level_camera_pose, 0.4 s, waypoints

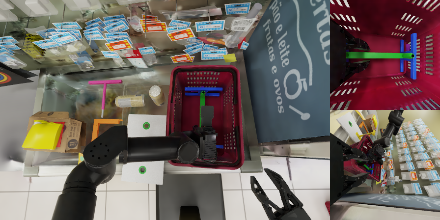R 235 619 -77, -46 13 88, 89 6 45, 47. L 74 836 108, 2 94 34, 100 1 -6, 41. Camera 882, -13 96 24, 99 13 0
R559655231454513588589506545047 L519709277502594534600501494041

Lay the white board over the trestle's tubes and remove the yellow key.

L518708278501594534600501494043
